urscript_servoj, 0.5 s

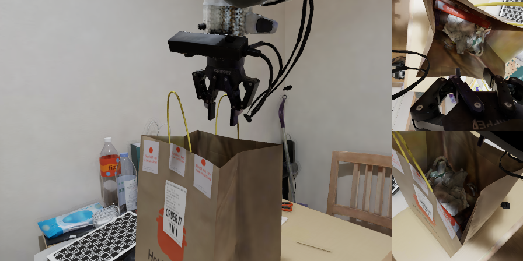R joints -28 -7 39 -115 -8 124 86, 589 81 432, 27 -15 -95, 92 35 21, 50. Camera 170 457 491, 80 -58 -15, -59 -80 -4
servoj([-0.4967, -0.1306, 0.6722, -2.0124, -0.1380, 2.1698, 1.5003])
rq_move(111)

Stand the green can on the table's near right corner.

servoj([-0.4519, 0.1091, 0.6899, -1.8420, -0.2814, 2.0428, 0.9110])
rq_move(183)
